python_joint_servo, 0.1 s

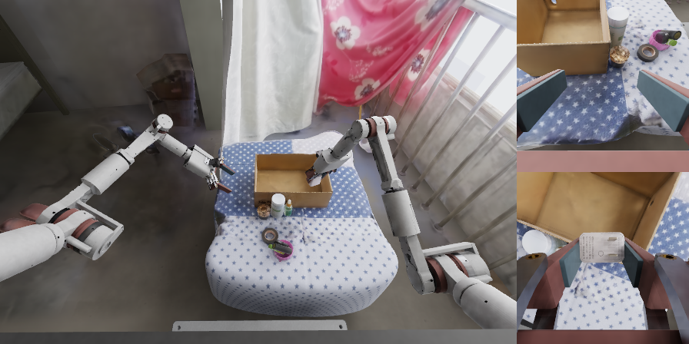R joints 138 -87 -102 -73 16 100 -7, 675 -201 179, 32 13 -94, 36 -93 0, 40. L joints -133 -88 121 -49 -67 76 80, 691 99 135, -7 -71 -70, -100 9 1, 78. Torso joints 353. Base. Camera 115 0 848, 66 0 -75, -1 -100 0
right.servo_j([2.409, -1.527, -1.785, -1.278, 0.271, 1.746, -0.126])
right.gripper.move(0.040)
left.servo_j([-2.322, -1.540, 2.117, -0.848, -1.166, 1.335, 1.398])
left.gripper.move(0.078)
torso.move(0.353)
base.move(0.000, 0.000, 0.000)

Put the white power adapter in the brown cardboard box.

right.servo_j([2.440, -1.566, -1.799, -1.208, 0.237, 1.712, -0.086])
right.gripper.move(0.035)
